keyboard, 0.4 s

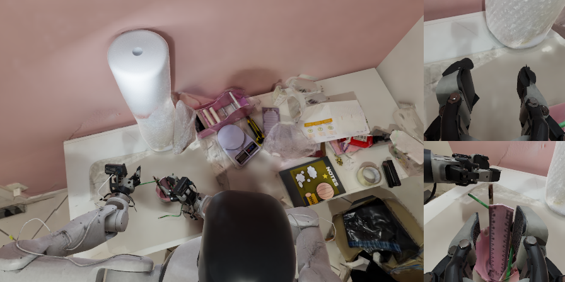R -166 1142 290, -87 3 50, 49 17 85, 40. L -309 1153 353, 10 40 91, 99 -10 -6, 49. Camera 1303, 2 92 38, 100 -2 0

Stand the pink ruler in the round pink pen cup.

R> d9 r13 s4 z4
